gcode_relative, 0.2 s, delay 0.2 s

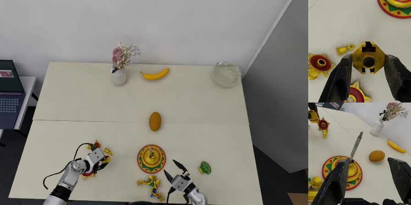R 249 -89 168, 74 65 -17, 66 -64 40, 50. L 285 212 105, 41 -47 -78, -78 -62 -4, 38. Camera 72 -42 1107, 46 3 -89, 3 -100 -2

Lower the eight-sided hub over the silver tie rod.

T1 G91 G1 X6.1 Y25.1 Z-5.7 A-0.7 B-4.7 C0.0 S50.5
T2 G91 G1 X3.8 Y-17.9 Z7.5 A-2.5 B-4.0 C0.3 S0.0
